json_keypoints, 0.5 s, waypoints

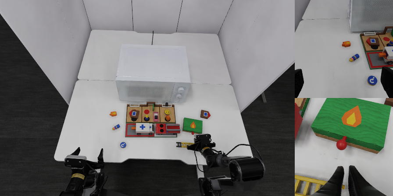R 248 -268 46, 68 11 -72, 14 -99 -2, 8. L 110 295 261, 89 -3 -46, -4 -100 0, 100. Camera -93 47 1073, 52 -1 -85, 2 -100 2
{"right": {"points": [166.1, -281.8, 132.4, 246.1, -254.4, 46.1, 250.0, -282.0, 45.4]}, "left": {"points": [3.7, 298.7, 315.7, 108.3, 234.9, 261.0, 112.7, 354.6, 260.9]}}

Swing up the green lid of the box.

{"right": {"points": [189.4, -275.2, 112.1, 269.7, -247.6, 26.2, 274.0, -274.9, 25.9]}}
